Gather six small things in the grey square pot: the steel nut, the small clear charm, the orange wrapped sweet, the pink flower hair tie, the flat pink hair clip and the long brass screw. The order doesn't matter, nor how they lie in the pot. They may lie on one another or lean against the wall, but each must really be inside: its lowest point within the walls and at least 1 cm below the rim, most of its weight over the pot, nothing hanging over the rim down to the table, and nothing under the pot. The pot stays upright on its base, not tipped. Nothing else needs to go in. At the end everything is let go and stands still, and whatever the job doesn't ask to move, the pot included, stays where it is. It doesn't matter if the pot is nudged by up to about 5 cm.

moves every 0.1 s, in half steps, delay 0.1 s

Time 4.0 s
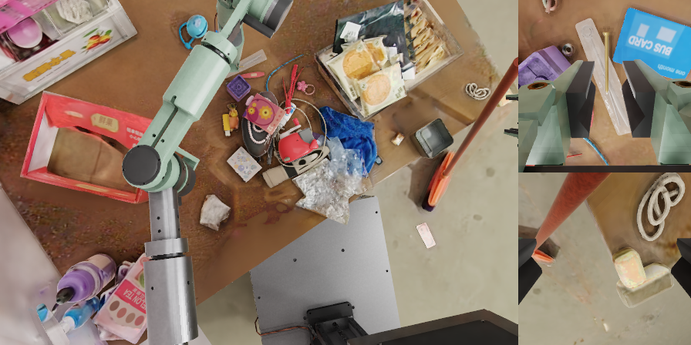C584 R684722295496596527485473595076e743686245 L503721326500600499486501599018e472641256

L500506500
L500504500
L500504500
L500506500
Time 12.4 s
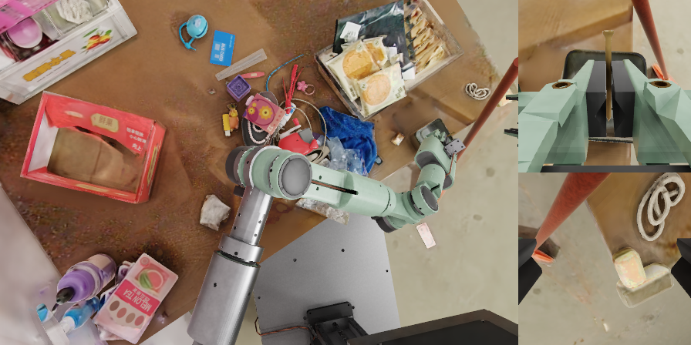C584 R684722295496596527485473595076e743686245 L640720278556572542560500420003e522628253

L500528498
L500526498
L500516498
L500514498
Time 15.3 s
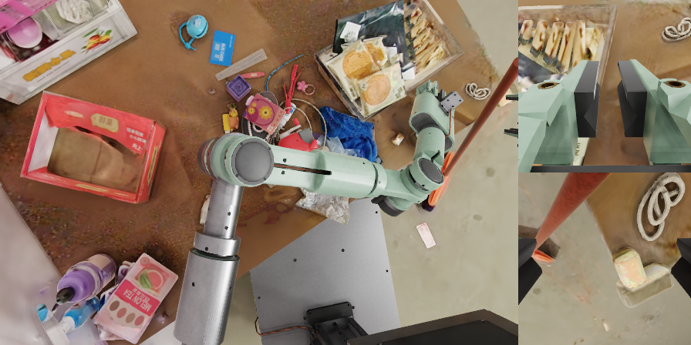C584 R684722295496596527485473595076e743686245 L616687312543564563575513435012e506620258

L490486509
hold
hold
hold
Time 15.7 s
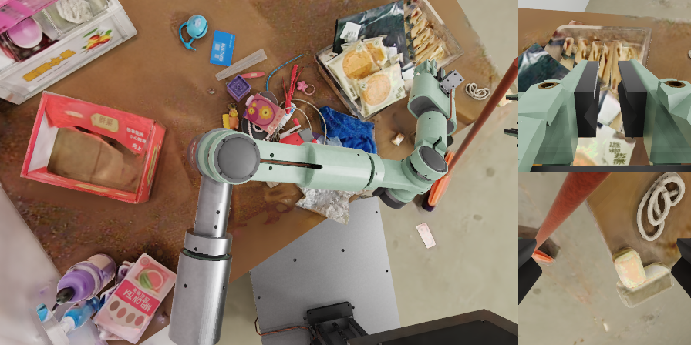C584 R684722295496596527485473595076e743686245 L615686312543564563575514435012e501617259

L483502515500496502500e492506501
L432504551495484505500e469518505
L361516590486468508500e438534506
L289536606478456512500e412548505
L237562589464450518500e393560498
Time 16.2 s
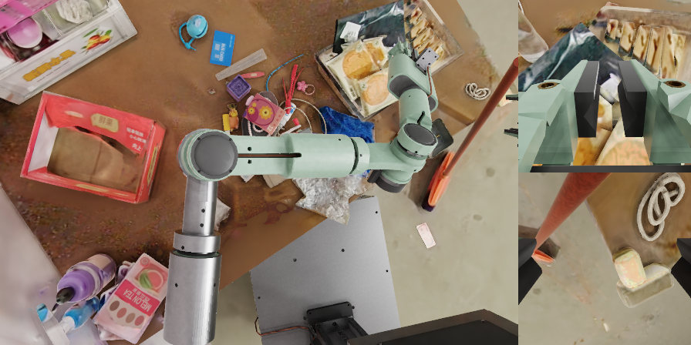C584 R684722295496596527485473595076e743686245 L588689328525573564585514450012e489624259

L201590550452450518500e384568488
L195604494443456515500e374568476
L213602445436464509500e380564467
L256590410437472501500e391556461
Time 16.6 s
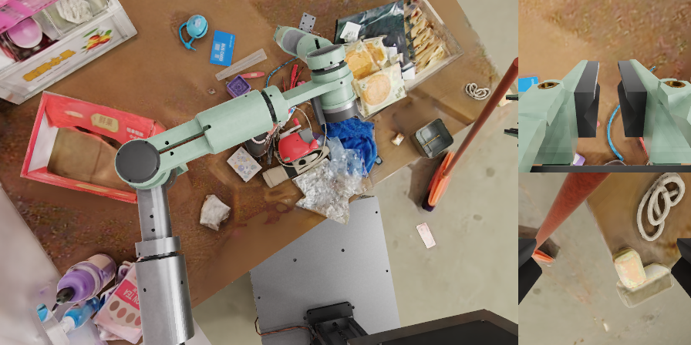C584 R684722295496596527485473595076e743686245 L524710330498595532596511474012e466636255

L307570396446482495500e405546460
L363546412459488493500e429534464
L424524444475492494500e463518479
L471510477490496496500e485508491
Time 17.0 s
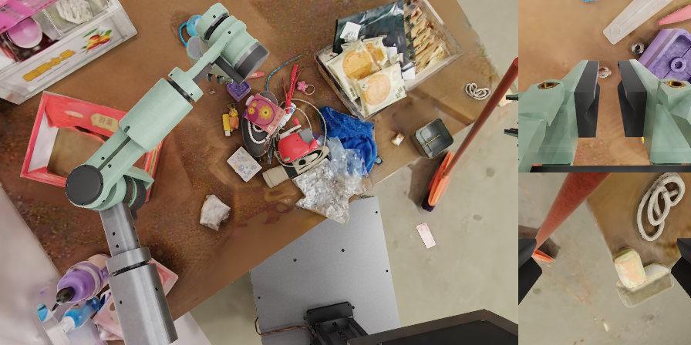C584 R684722295496596527485473595076e743686245 L492721312500600500598500482012e450644249

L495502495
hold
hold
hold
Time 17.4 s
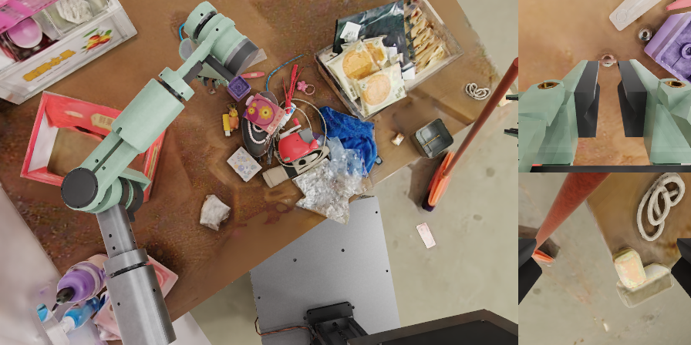C584 R684722295496596527485473595076e743686245 L492721312501600500598499482012e449645248

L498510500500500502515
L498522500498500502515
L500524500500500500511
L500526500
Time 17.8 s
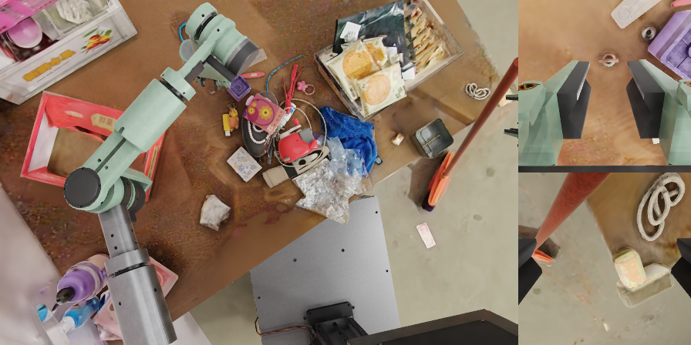C584 R684722295496596527485473595076e743686245 L492724311500600500598500482026e449646248

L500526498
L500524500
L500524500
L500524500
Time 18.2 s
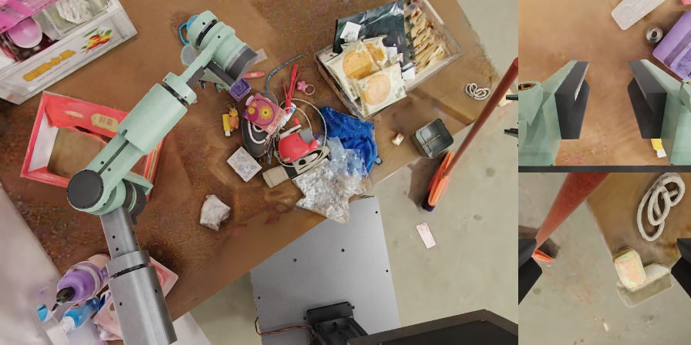C584 R684722295496596527485473595076e743686245 L492729311500600500598500482026e450649247

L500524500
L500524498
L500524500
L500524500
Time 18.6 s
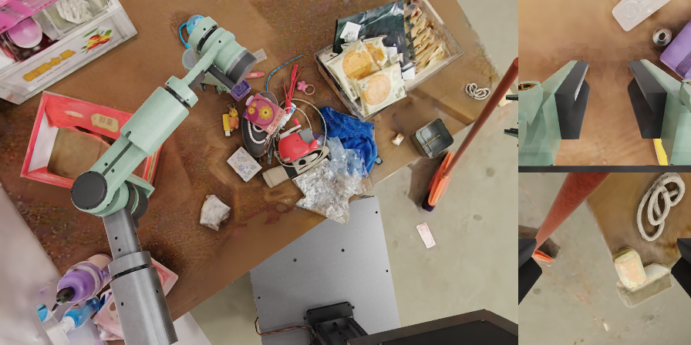C584 R684722295496596527485473595076e743686245 L492733311500600500598500482026e450651247

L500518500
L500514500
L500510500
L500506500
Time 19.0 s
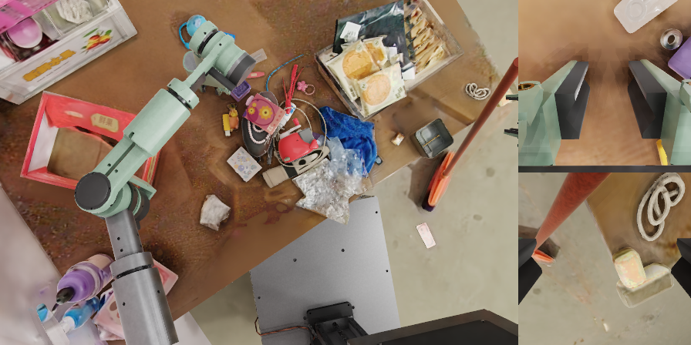C584 R684722295496596527485473595076e743686245 L492737311500600500598500482026e451652246

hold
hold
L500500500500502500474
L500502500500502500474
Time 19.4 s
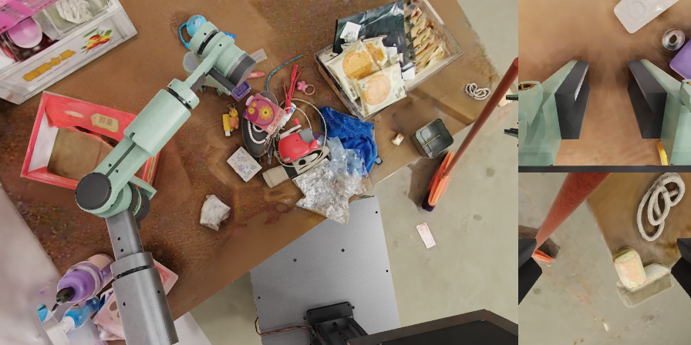C584 R684722295496596527485473595076e743686245 L492738311500600500598500482016e451653246

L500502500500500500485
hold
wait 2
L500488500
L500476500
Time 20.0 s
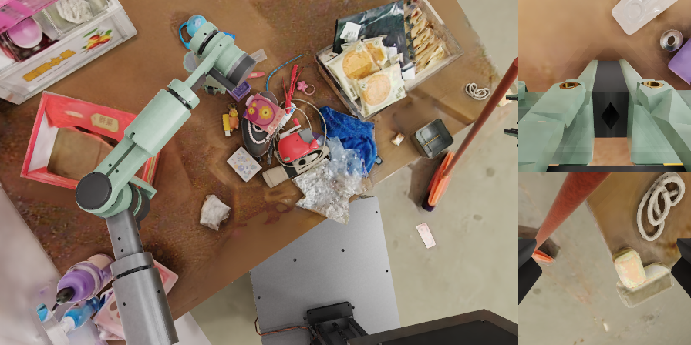C584 R684722295496596527485473595076e743686245 L492738311500600500598500482000e451652246

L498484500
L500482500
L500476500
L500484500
